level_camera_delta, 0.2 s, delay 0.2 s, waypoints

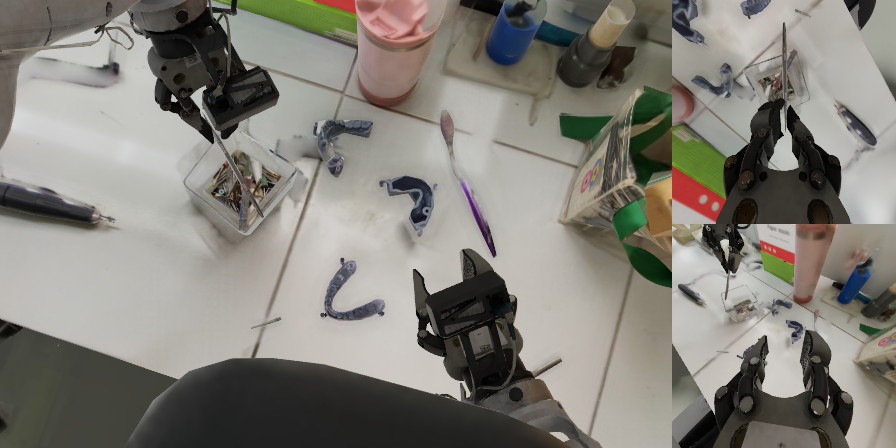R 107 849 120, -35 36 86, 93 2 37, 47. L -136 885 280, 18 82 -54, -85 -15 -51, 3. Camera 1004, 0 98 19, 100 0 0

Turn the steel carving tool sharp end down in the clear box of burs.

R441502527498476499491 L489499490495477499497
